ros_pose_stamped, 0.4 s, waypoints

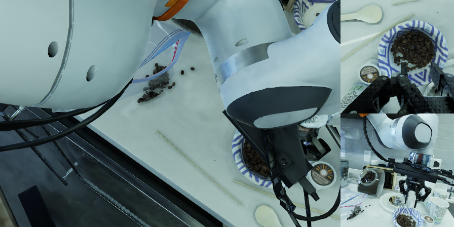R 592 -164 127, 1 2 -100, -10 100 1, 40. Camera 297 -290 836, 21 34 -92, 85 -52 0
pose: {position: {x: 0.5915, y: -0.1640, z: 0.1266}, orientation: {x: -0.048, y: 0.999, z: 0.007, w: 0.005}}
gripper: {position: 0.0400}

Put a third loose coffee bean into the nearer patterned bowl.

pose: {position: {x: 0.5931, y: -0.1642, z: 0.1252}, orientation: {x: -0.045, y: 0.999, z: -0.001, w: -0.001}}
gripper: {position: 0.0403}
